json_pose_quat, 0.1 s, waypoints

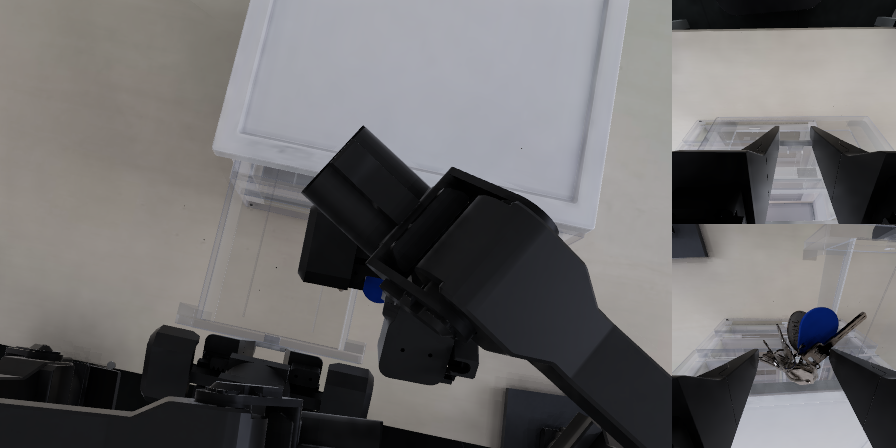R 166 -69 247, 17 7 -98, 5 100 8, 62. L 71 44 181, 38 -1 -93, 7 100 2, 26. Camera 68 -18 869, 19 3 -98, 14 -99 0
{"right": {"position": [0.166, -0.069, 0.247], "rotation": [0.083, 0.027, 0.995, 0.038], "gripper": 0.062}, "left": {"position": [0.071, 0.044, 0.181], "rotation": [0.193, 0.038, 0.981, 0.002], "gripper": 0.026}}

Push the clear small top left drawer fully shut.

{"right": {"position": [0.167, -0.060, 0.246], "rotation": [0.080, 0.031, 0.996, 0.035], "gripper": 0.056}, "left": {"rotation": [0.190, 0.034, 0.981, 0.002], "gripper": 0.020}}
